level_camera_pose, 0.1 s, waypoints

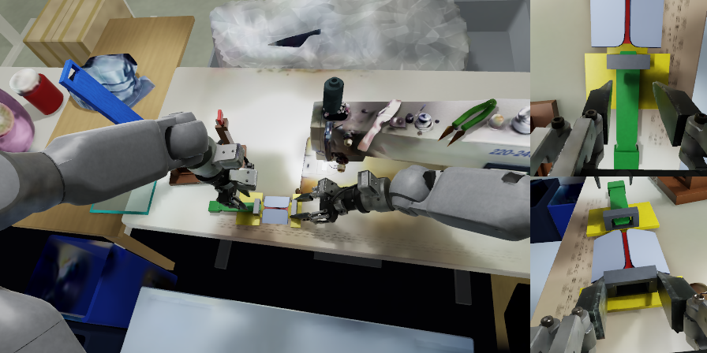R -64 851 334, -88 47 10, 11 0 99, 42. L -182 807 344, 21 98 -2, -12 0 -99, 35. Camera 870, -15 88 45, 99 16 0
R484713334412547510511500599042 L455702336521598498488500401035

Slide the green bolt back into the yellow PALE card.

R484713333412547511512500599000 L439703338531595496489500401044
